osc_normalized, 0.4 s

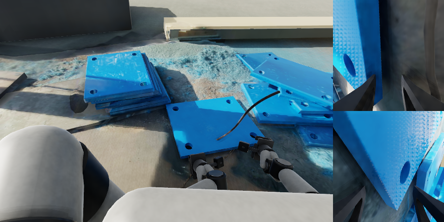R 531 -396 42, 80 -15 -58, 57 -11 81, 60. L 436 -71 21, 66 16 -73, -71 -17 -68, 33. Base. Camera 61 60 739, 69 0 -72, 3 -100 3

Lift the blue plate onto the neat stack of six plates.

[0.036, 0.029, -0.043, -0.003, 0.003, -0.001, -0.32, -0.011, -0.001, 0.009, -0.007, 0.000, -0.001, -0.14, 0.000, 0.000, 0.000]
